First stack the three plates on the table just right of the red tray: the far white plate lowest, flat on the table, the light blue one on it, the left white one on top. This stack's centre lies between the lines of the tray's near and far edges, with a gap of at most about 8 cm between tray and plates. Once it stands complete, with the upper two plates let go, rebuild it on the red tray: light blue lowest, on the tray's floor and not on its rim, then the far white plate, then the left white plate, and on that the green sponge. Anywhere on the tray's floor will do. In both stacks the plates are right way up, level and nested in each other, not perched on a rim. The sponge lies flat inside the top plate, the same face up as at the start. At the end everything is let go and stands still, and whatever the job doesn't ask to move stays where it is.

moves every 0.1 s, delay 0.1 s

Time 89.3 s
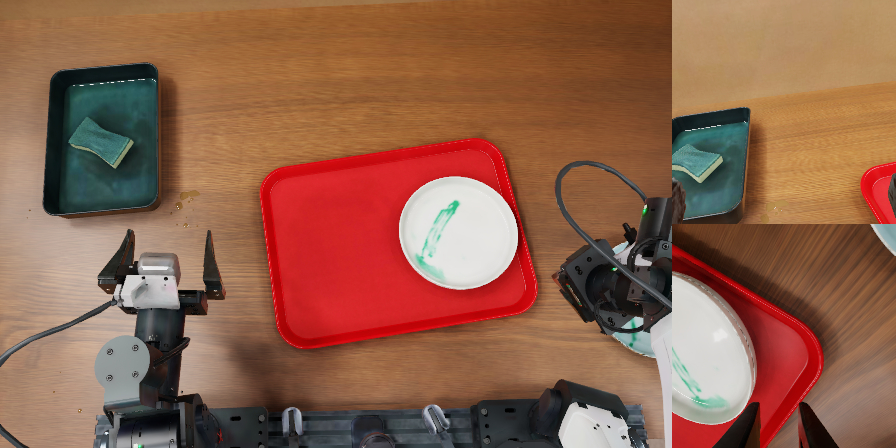C573 R577694286483595525555531422020 L445676300500509600600508500097

R524495496504485501500
R529495495505485502500
R535496493504486502500
R525496496505486501500
R527494497507486500500
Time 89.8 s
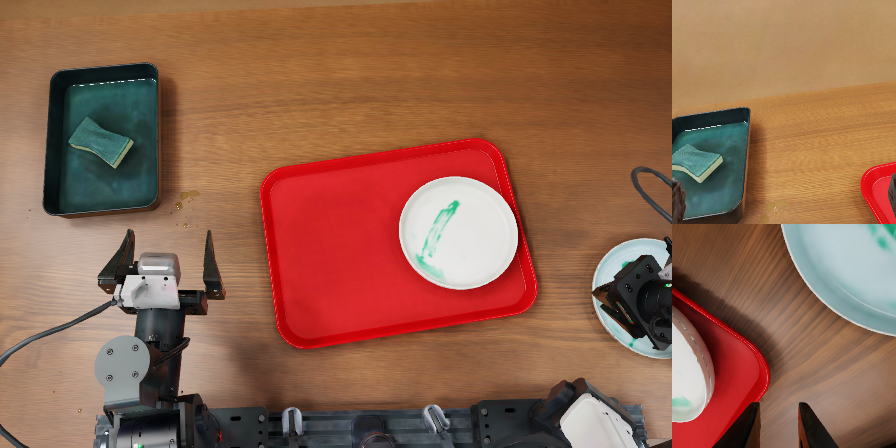C573 R590695281477595522560531426020 L445676300500509600600508500097

R532492495507487500500
R539492494506487500500
R529493497506488500500
R530494496506488499500
R533494494506489500500
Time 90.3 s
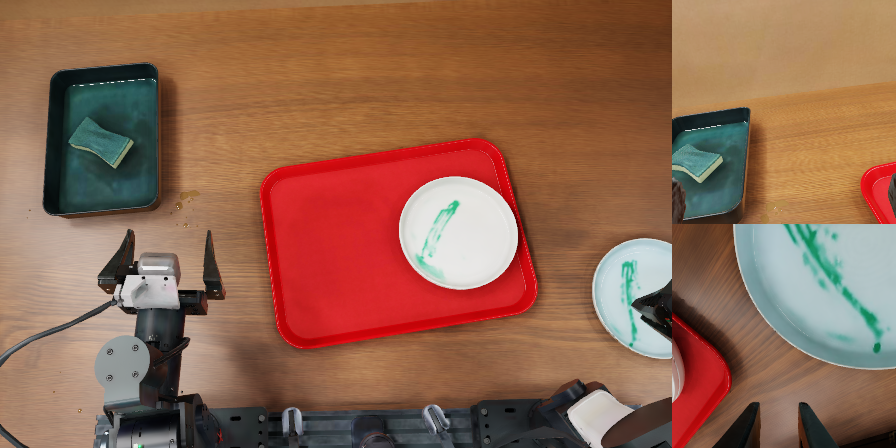C573 R603695276473594522566534433020 L445676300500509600600508500097

R541494492505489500500
R531495494505490499500
R531495493505490498500
R534495491504490499500
R543496489503490499500
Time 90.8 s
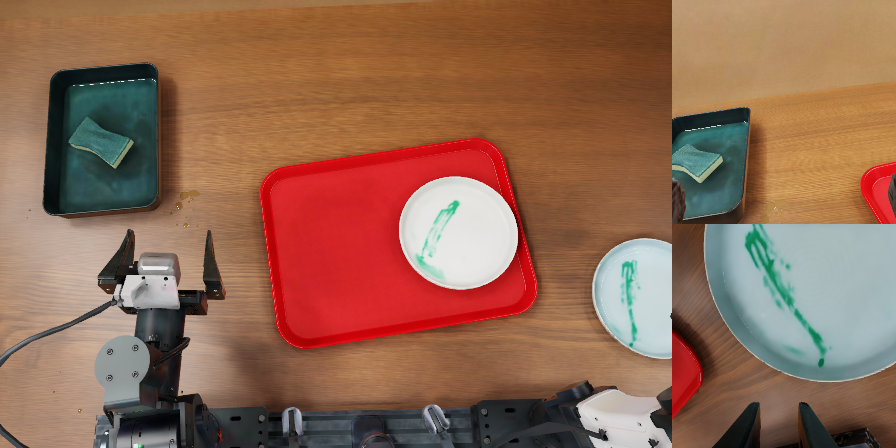C573 R616695273469593523571538441020 L445676300500509600600508500097

R532498491503492499500
R532500491503492499500
R535501491502491500500
R542503490502491500500
R530503492502493500500
